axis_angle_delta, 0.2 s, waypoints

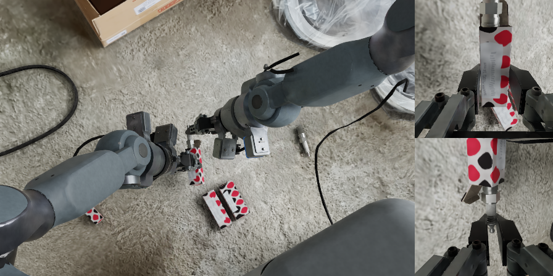R 388 -8 53, 25 52 -82, 27 78 57, 10. L 315 22 52, -16 -40 -90, -33 -84 43, 27. Camera 140 84 1476, 15 -8 -99, -48 -88 0

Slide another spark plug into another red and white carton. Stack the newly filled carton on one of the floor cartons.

right position: -1.4 0.5 -0.2; rotation: 0.52 0.85 0.01 2.1; gripper: 0.0
left position: 0.3 0.1 0.0; rotation: 0.48 -0.79 0.38 0.4; gripper: 2.3
